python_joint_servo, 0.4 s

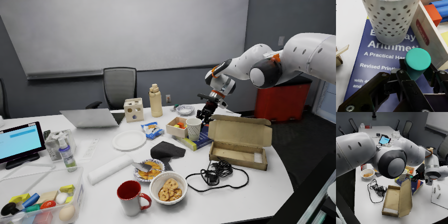R joints -14 77 -12 -50 54 97 45, 698 -67 79, -4 72 -69, 100 6 0, 31. Camera 12 591 615, 77 -49 -42, -56 -82 -8
arm.servo_j([-0.238, 1.338, -0.206, -0.871, 0.948, 1.688, 0.788])
arm.gripper.move(0.031)

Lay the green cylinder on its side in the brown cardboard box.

arm.servo_j([-0.246, 1.247, -0.232, -0.962, 0.933, 1.654, 0.764])
arm.gripper.move(0.000)
